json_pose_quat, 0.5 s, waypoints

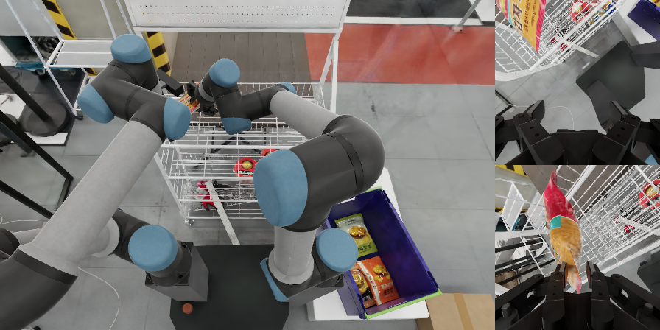R 494 175 219, 34 41 -85, -55 -64 -53, 27. L 321 251 303, -2 0 -100, -66 -75 1, 85. Camera -198 6 1024, 49 -1 -87, 1 -100 2
{"right": {"position": [0.494, 0.175, 0.219], "rotation": [0.263, -0.901, 0.333, -0.092], "gripper": 0.027}, "left": {"position": [0.321, 0.251, 0.303], "rotation": [0.005, 0.936, -0.352, -0.008], "gripper": 0.085}}

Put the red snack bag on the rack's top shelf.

{"right": {"position": [0.448, 0.145, 0.141], "rotation": [0.438, -0.813, 0.342, -0.173]}}
